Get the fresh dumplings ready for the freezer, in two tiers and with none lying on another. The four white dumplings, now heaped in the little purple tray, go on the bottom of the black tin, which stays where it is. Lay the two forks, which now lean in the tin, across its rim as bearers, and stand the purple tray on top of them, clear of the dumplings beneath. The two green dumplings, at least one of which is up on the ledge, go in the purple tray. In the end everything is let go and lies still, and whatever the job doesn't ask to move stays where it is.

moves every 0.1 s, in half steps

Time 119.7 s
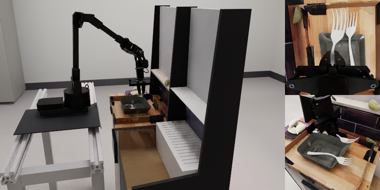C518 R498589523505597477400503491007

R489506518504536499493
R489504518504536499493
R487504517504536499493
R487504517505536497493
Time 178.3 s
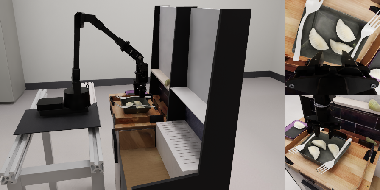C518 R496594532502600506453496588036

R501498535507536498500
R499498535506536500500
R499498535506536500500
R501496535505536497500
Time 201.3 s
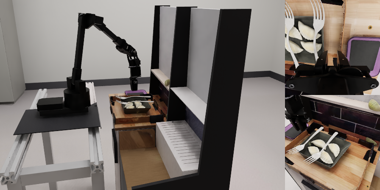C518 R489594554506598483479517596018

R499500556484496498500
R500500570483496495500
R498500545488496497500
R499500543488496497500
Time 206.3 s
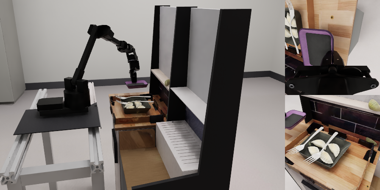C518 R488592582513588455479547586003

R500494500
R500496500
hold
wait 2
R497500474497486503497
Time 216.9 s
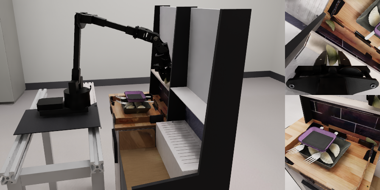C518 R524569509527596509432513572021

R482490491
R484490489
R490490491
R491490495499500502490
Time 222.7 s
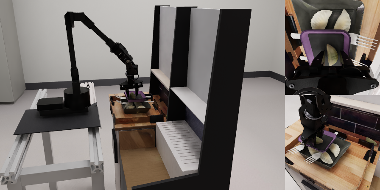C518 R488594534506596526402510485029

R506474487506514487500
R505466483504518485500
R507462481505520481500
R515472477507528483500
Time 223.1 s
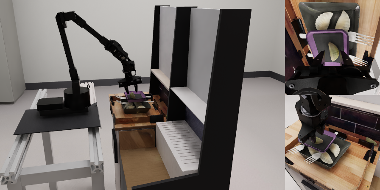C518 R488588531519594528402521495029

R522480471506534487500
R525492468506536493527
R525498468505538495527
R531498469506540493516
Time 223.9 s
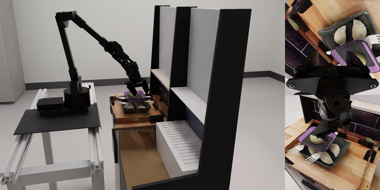C518 R499588521540589521415527545055

R533502470507536496500
R533502470510538494500
R535502472508534494500
R533504470508536494500
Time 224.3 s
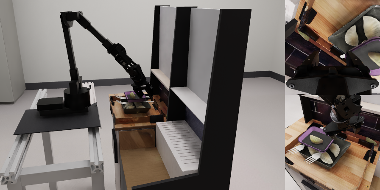C518 R505589516548587516430526567055

R535502470508534492500
R533502470510536492500
R533504470508536492500
R533504470510536492500
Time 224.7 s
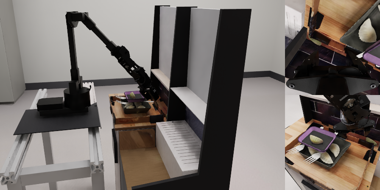C518 R511590511555583509450524583055

R533506472512536493500
R529504477512534493500
R521506483512530495500
R520504487514530495500
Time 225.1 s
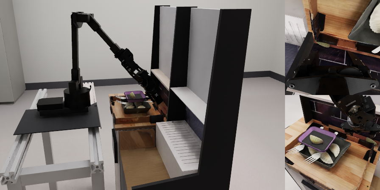C518 R515592508559581503472517594055

R520504487514528495500
R526510488495506495500
R527514491479486494500
R519512497482488497500
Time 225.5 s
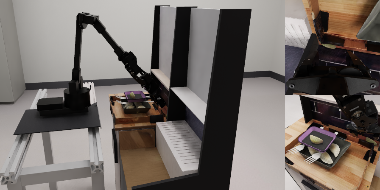C518 R519595505561579497479520596055

R518510496497504495500
R518508495508514494500
R516508494507516496500
R514502495503508497500
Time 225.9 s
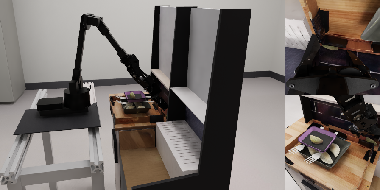C518 R522597505562578494486519597055

R514500495503508497500
R516502496505512495500
R516506496508516494500
R514506495507514496500
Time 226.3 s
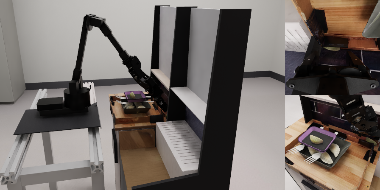C518 R523598504563577491496515599055

R509502496503506497500
R506496500
R506496500
R506496500
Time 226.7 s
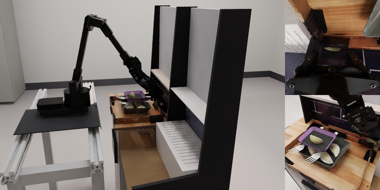C518 R524599504564576491498513599055

R504496499
R506496500
R504496499
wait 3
R503508497504504501500
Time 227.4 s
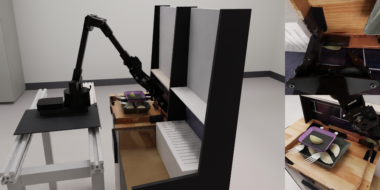C518 R525598504564576491498513599055

R506512491506508500500
R505516489504510499500
R503512490502508499500
R505510495500500500500
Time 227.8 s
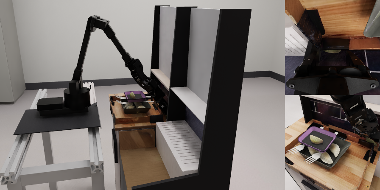C518 R526601504564576491503510599055

R509510496496494499500
R510512494496494499500
R506510493496496499500
R502504492
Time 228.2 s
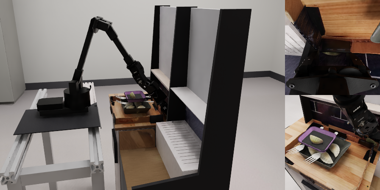C518 R527602504565575492497513599055

R500502494
R499502496
R500500494
R502500494
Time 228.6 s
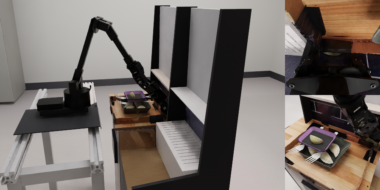C518 R527603503565575491498513599055

hold
hold
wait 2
R501506498
R501512498502502501500
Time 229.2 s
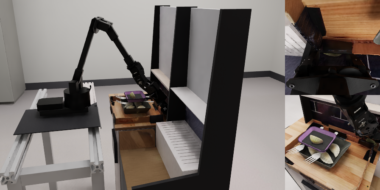C518 R527603503565575491498513599055

R502512499
R502510499498500499500
R502504499
hold
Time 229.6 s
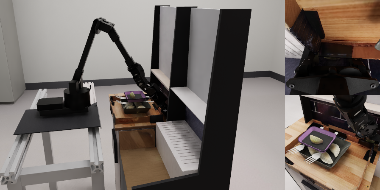C518 R528605503565575491498513599055

hold
hold
R501500498500500500495
R501502498500500500495
R500502500500500500490
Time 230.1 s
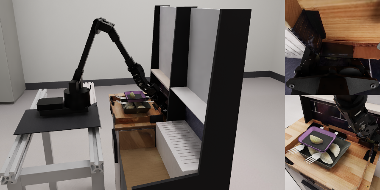C518 R528605503566575491499513599051

R500502500499500502490
R499500502501498502490
R499500504502498501490
R499500502500500500495
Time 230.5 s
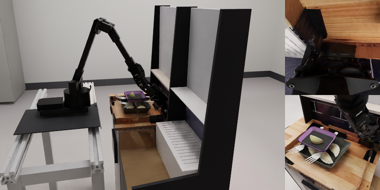C518 R528605502566575491499513599045

R499500502500500500495
R499500502500500500495
R498500501500500500505
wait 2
R499488504498494501500
R498476508494488500500
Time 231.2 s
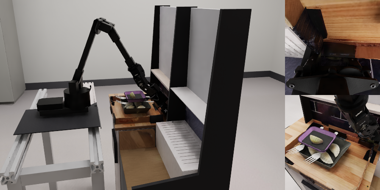C518 R528604502566575491497514599045

R495472511493488502500
R493466511494492500500
R494468509504504499500
R492472506511512499500
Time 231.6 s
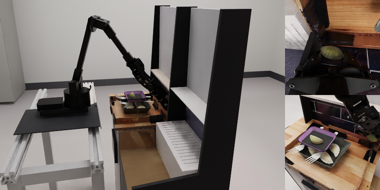C518 R528598503566575491496515599045

R495484505506508500500
R497492503
R496496505
R497496503
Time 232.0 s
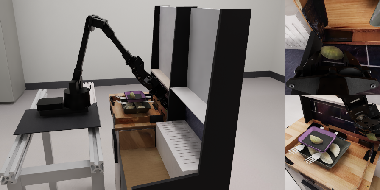C518 R527597503565575490499514599045

R497498503
R497498503
hold
hold
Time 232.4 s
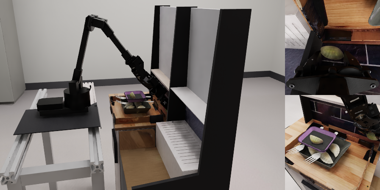C518 R527597503565575491499514599045

hold
hold
R484486504499500496500
R469474506500500494500
R455464519498496493500
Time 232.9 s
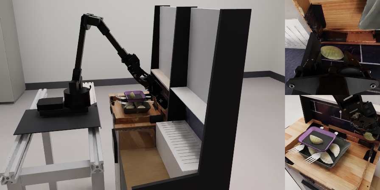C518 R522594505566575492497513599045

R450462526500494492500
R463472523500494494500
R465478528500490494500
R460476541500486494500
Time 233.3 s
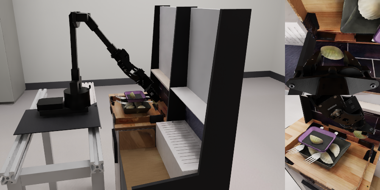C518 R513589512569573497491512599045

R468480535500488494500
R469482539500488492500
R462484548500484494500
R470488542499484496500
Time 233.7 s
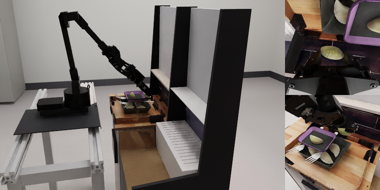C518 R507586520571571504482512598045

R472490542502484494500
R470494550501480496500
R475496545501482496500
R480504534498486499500
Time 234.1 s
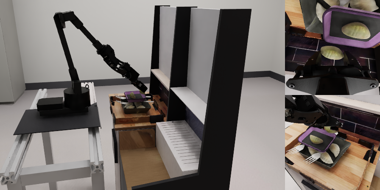C518 R501585529571569514470512595045

R481512530497488503500
R482512528497488503500
R486512521497490503500
R493508511
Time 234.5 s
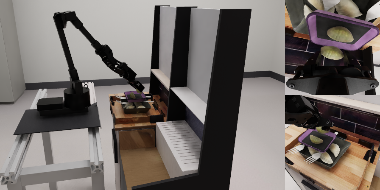C518 R497587535568571520462511592045

R498510506498498501500
R501516504497500503500
R503518505496500505500
R505514505
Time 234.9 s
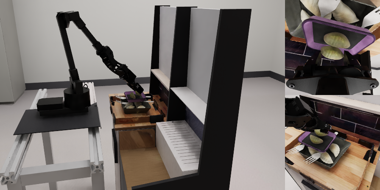C518 R496590536565573519460511591045

R506514502495502503500
R504516499495502503500
R504510499
R506502500
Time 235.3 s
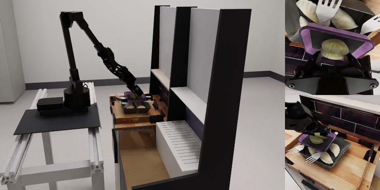C518 R495593536563575517461512591045

R506500500
R506500500
R506500500
R504500499
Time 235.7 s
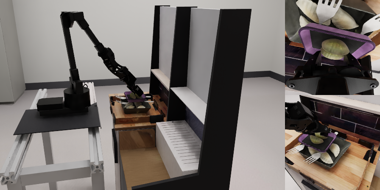C518 R496593536564575517461512591045

hold
hold
hold
R502498501500502500514
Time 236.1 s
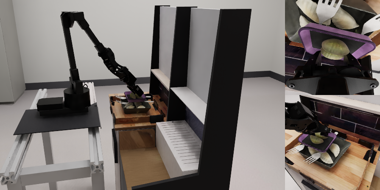C518 R496593536564575517461512591046

R500500500500502500509
R499498502500500500506
R499500502
hold
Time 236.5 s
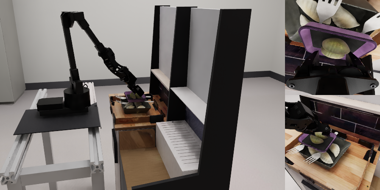C518 R496592536564575516462513591053

hold
R496476499503498490500
R492450500507498483500
R480428497512496472500
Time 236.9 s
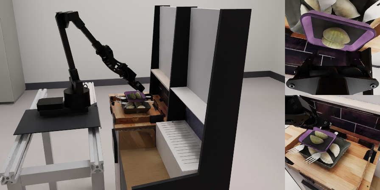C518 R497588536568571519462513591053

R467424493517496469500
R467438491516496473500
R475450493514498479500
R485476494507500489500
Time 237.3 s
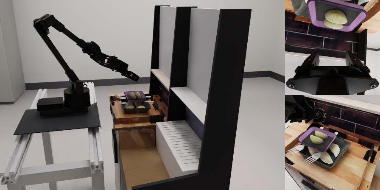C518 R491574535580554527462510592053

R492492498
R496502499
R497502497
R497504497
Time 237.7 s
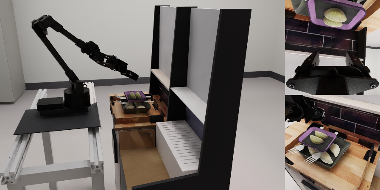C518 R491574535580553528462510592053

R497502497
hold
hold
hold
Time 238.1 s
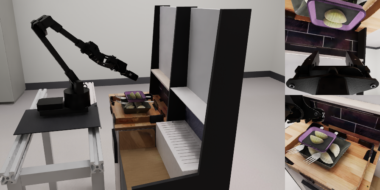C518 R491574535580553528462510592053

hold
hold
hold
hold
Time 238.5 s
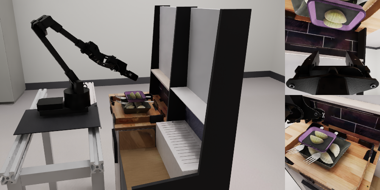C518 R490574535580553528462510592053

hold
hold
hold
hold
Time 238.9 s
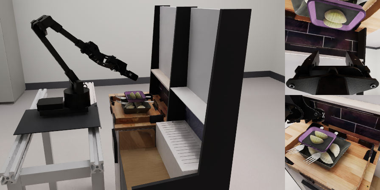C518 R490574535580553528462510592053

hold
hold
hold
hold
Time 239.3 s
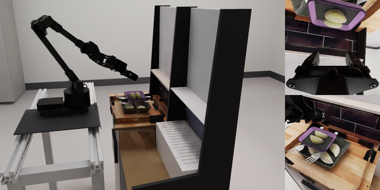C518 R490574535580553528462510592053

done
